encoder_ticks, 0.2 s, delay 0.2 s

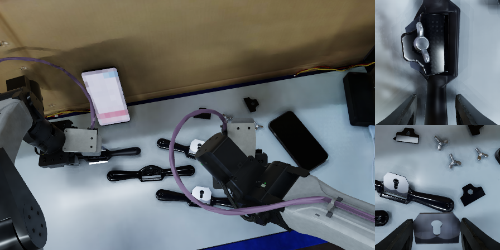R joints 37 87 47 -25 25 41, 304 -87 98, 56 -11 -82, -16 -99 2, 43. L joints 10 131 95 -57 10 106, 411 269 16, -3 -18 -98, -99 12 1, 36. Camera 112 50 739, 41 -8 -91, -19 -98 0
2474,3041,2581,1766,2336,2512,43,2158,3539,3126,1395,2159,3259,36

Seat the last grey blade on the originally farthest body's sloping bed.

2561,3162,2693,1743,2366,2597,39,2162,3525,3151,1356,2158,3264,36
